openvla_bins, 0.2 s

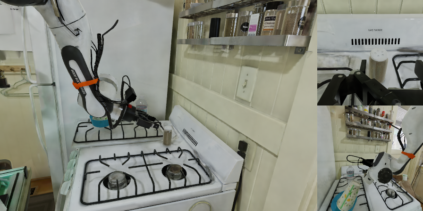R -12 80 852, 88 34 33, 22 31 -92, 75. Camera 470, 6 -95 -32

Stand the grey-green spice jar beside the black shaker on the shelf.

126 133 130 128 127 128 219
